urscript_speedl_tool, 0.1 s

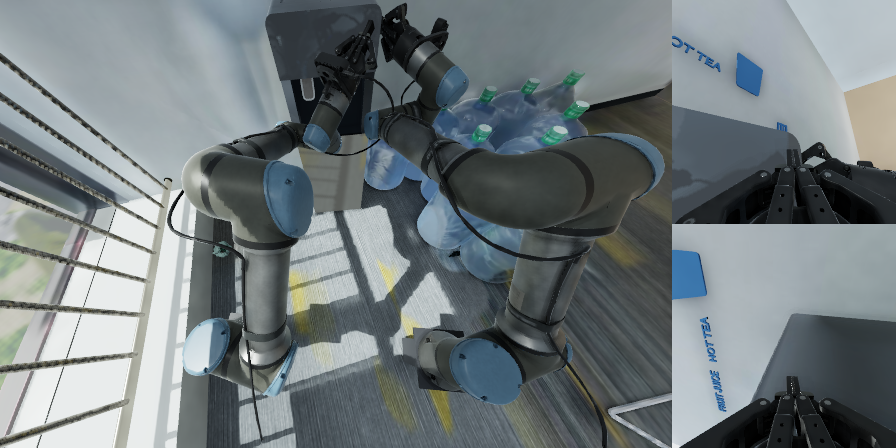R 117 205 769, -51 -20 84, 0 97 22, 0. L 79 193 674, 49 -57 66, 80 0 -60, 0. Camera 1061, -3 87 48, 100 4 0

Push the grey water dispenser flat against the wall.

speedl(in_tool([0.014, -0.001, 0.011, -0.01, -0.02, 0.02]), a=5) # right
rq_move(255) # right
speedl(in_tool([-0.010, 0.001, 0.014, 0.06, -0.02, 0.05]), a=5) # left
rq_move(255) # left
